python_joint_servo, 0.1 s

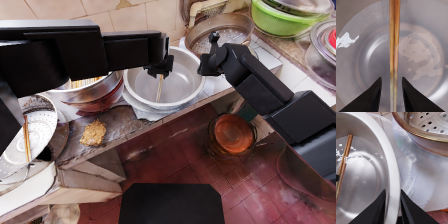R joints -38 21 43 -86 -49 -28 65, 653 -104 93, 46 31 -83, 21 -95 -23, 22. L joints 69 -14 -93 71 91 51 -58, 649 60 70, 17 -1 -99, -11 -99 0, 31. Torso joints 60. Base. Camera 217 26 520, 50 0 -86, 1 -100 0
right.servo_j([-0.659, 0.360, 0.758, -1.495, -0.852, -0.487, 1.134])
right.gripper.move(0.022)
left.servo_j([1.208, -0.243, -1.625, 1.241, 1.586, 0.898, -1.011])
left.gripper.move(0.031)
torso.move(0.060)
base.move(0.000, 0.000, 0.000)

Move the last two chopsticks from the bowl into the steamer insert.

right.gripper.move(0.019)
left.servo_j([1.204, -0.241, -1.622, 1.236, 1.583, 0.892, -1.006])
left.gripper.move(0.033)
base.move(0.000, 0.000, 0.001)
